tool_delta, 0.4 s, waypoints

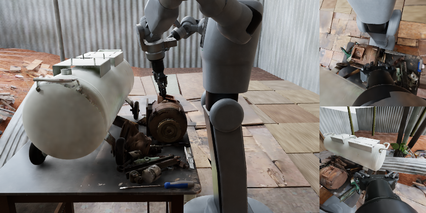R -42 229 1718, -75 58 -33, -41 -1 91, 102. L 16 335 1199, 17 96 23, 29 18 -94, 24. Camera 572, 0 30 95, 100 0 0

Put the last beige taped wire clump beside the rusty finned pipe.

L511437523500504501501
